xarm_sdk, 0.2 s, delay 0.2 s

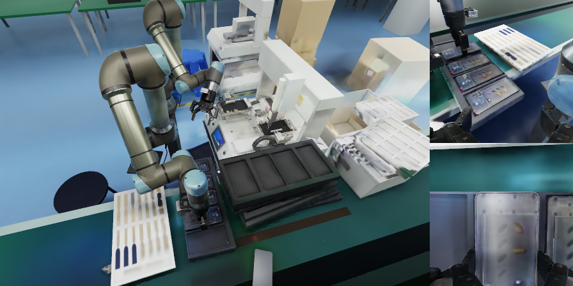R 362 -570 70, 2 0 -100, -29 96 0, 75. L 311 -137 225, -25 -75 -61, -95 31 1, 87. Camera 442 -916 963, -5 66 -75, 100 7 0
right.set_servo_cartesian([361.7, -570.1, 69.8, -179.9, 1.2, -162.9])
right.set_gripper_position(725)
left.set_servo_cartesian([310.7, -137.0, 224.7, 179.4, -52.3, -107.6])
left.set_gripper_position(842)

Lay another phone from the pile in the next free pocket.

right.set_servo_cartesian([365.3, -568.6, 64.0, -180.0, 1.2, -162.9])
right.set_gripper_position(386)
left.set_servo_cartesian([310.6, -136.9, 224.5, 179.2, -52.3, -107.5])
left.set_gripper_position(850)
